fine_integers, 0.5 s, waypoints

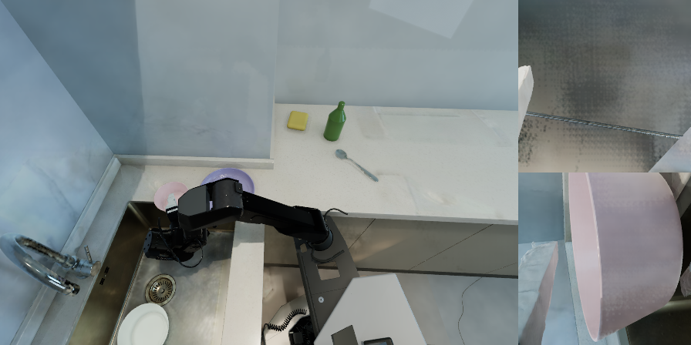R 424 -495 240, 24 -94 -25, -7 24 -97, 75. L 145 330 346, 94 0 -35, -1 -100 -3, 101. Camera 192 -59 964, -8 -59 -80, -99 13 0
42357,-49509,23976,-3019,23545,-18196,7529,14476,33005,34571,-25708,370,-17761,10100

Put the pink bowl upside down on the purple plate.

42548,-50188,26937,-3007,23559,-18130,3538,14476,33005,34571,-25708,370,-17761,10100
